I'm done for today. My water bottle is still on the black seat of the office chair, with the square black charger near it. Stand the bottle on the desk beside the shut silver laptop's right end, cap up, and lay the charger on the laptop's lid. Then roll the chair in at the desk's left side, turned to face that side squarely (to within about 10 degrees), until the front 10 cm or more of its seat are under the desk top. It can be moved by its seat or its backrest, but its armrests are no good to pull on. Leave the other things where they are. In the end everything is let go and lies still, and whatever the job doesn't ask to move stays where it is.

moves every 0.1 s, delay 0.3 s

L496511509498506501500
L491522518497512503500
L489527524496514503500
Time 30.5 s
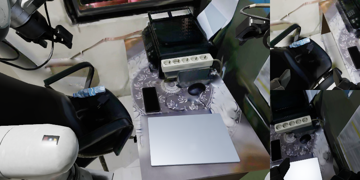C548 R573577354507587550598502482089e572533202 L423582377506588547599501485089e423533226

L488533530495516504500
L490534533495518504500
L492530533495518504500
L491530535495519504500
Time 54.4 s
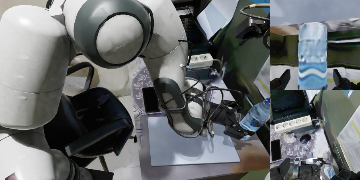C548 R573578354507587550598502482089e572533202 L593652336595525481519501598089e477533322

L451484507502503503500
L459485505501503503500
L459488507502504505500
L458492509503505508500
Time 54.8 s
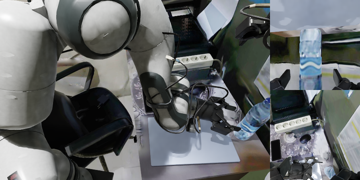C548 R573578354507587550598502482089e572533202 L580651340595527482518500598089e471528323

L455494513503505510500
L462496512502504509500
L461497514503503511500
L459500515503504512500
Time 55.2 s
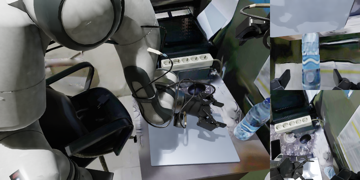C548 R573578354507587550598502482089e572533202 L569649343593531481521498598089e465523322

L455501517504504514500
L463499514503503512500
L462499516504503512500
L460500516504503513500
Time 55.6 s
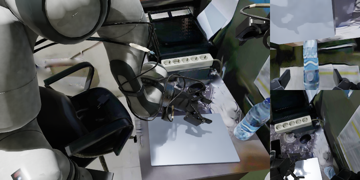C548 R573578354507587550598502482089e572533202 L558650348590539479525496597089e460520320

L455501519505504514500
L463499517504503512500
L462499518504502512500
L460500519505502513500
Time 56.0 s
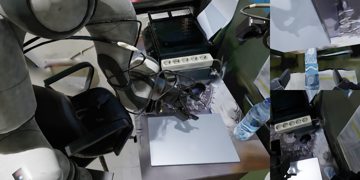C548 R573578354507587550598502482089e572533202 L547651353585548477529495596089e455517319

L455501521505503514500
L463499518504502512500
L462499519505502512500
L460500520505502513500
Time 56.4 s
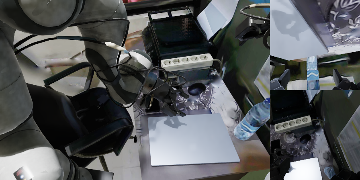C548 R573578354507587550598502482089e572533202 L536653358579557477533494594089e452515318

L455501523506503514500
L463499520505502511500
L462498521505502511500
L460499522506502512500
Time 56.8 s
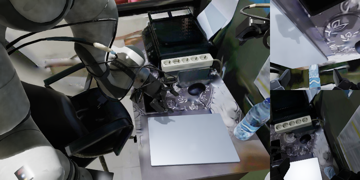C548 R573578354507587550598502482089e572533202 L525654362572565476537494593089e448514317

L455500525507502514500
L464498521506501512500
L463498522506501511500
L461499523506502512500
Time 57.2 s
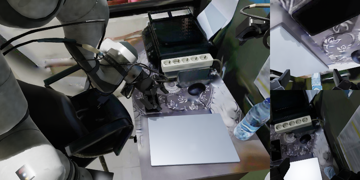C548 R573577354507587550598502482089e572533202 L514655367564573476541494591089e445513317

L455500526507502513500
L463498523506501511500
L464498525506501511500
L462500526507501512500
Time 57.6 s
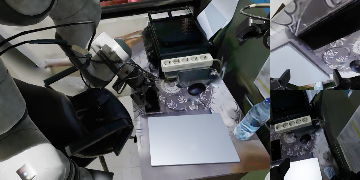C548 R573577354507587550598502482089e572533202 L503657372556579477544494589089e443512316

L458501529507502512500
L466499526506501510500
L466500529506501510500
L465501532507501510500
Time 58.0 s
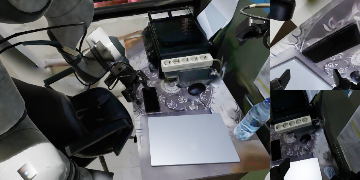C548 R573577354507587550598502482089e572533202 L491658377548585479548495588089e441512317

L461503536507501511500
L468503533506500509500
L467506535506500510500
L466509537506501510500
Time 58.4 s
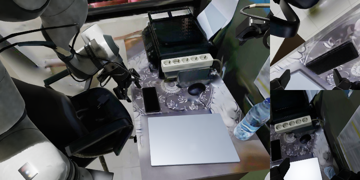C548 R573577354507587550598502482089e572533202 L481659382541589481551496586089e440512318

L462511541506502511500
L469510536506501509500e500508518
L468511538506501509500e501510520
L468512540506502509500
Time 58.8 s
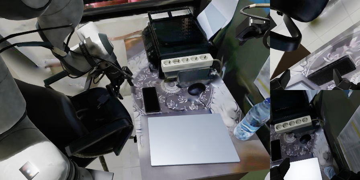C548 R573577354507587550598502482089e572533202 L471661388534592483552496585089e439512320

L465513543506502509500
L473511538505502507500
L472513539505502507500
L469515542505503507500
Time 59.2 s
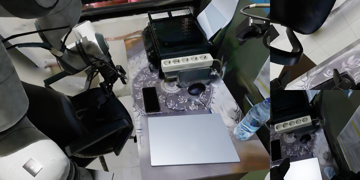C548 R573577354507587550598502482089e572533202 L461664395528595486553497585089e439514324

L464517545505503507500
L470514540505503507500
L469516541505503506500
L470517543505503506500
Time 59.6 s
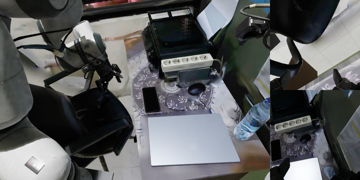C548 R573577354507587550598502482089e572533202 L453668402524596487554498584089e440518329

L467518547505503506500
L471516541504503506500
L470517542504503506500
L470518543504503505500
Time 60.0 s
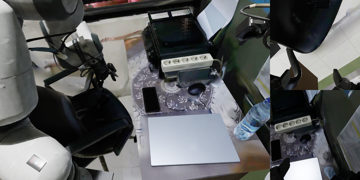C548 R573577354507587550598502482089e572533202 L445672409520597489555498584089e441522336

L467519546504503505500
L472516539503503505500
L472518539503503505500
L472520540502503505500
